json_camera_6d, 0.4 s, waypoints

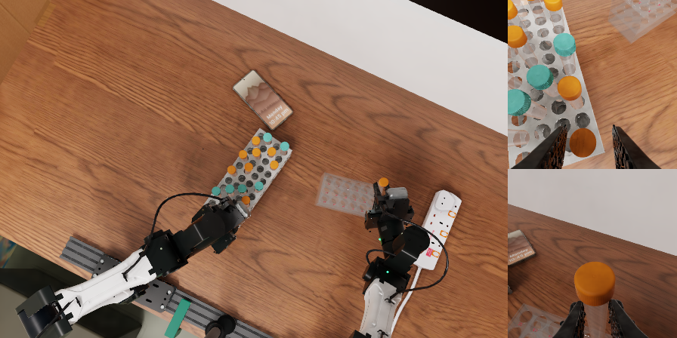R 295 40 1307, -10 -87 47, 99 -11 1, 15. L -43 110 1318, 58 -28 76, 61 77 -18, 32. Camera 1470, 0 -18 -98
{"right": {"position": [0.295, 0.040, 1.307], "rotation": [-0.043, -0.473, -0.880, 0.994, -0.106, 0.009], "gripper": 0.015}, "left": {"position": [-0.043, 0.110, 1.318], "rotation": [0.537, -0.574, -0.618, 0.613, 0.769, -0.181], "gripper": 0.032}}

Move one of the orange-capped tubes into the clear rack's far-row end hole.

{"right": {"position": [0.303, 0.041, 1.317], "rotation": [-0.023, -0.493, -0.870, 0.997, -0.075, 0.016], "gripper": 0.010}, "left": {"position": [-0.046, 0.107, 1.317], "rotation": [0.525, -0.581, -0.623, 0.630, 0.757, -0.175], "gripper": 0.032}}
